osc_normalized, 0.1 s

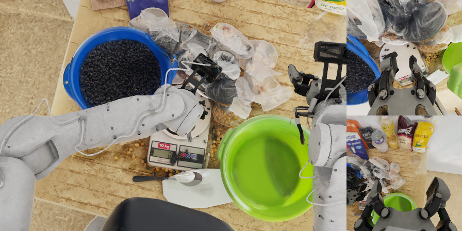R 552 -238 304, 79 13 -60, 16 -99 0, 120. L 458 8 92, 32 -13 -94, -37 -93 0, 29. Camera 185 -7 1277, 19 5 -98, 25 -97 0

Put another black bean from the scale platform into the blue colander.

[0.000, 0.000, 0.000, 0.000, 0.000, 0.000, -1.00, 0.007, -0.009, -0.012, -0.001, -0.005, 0.016, 0.49]
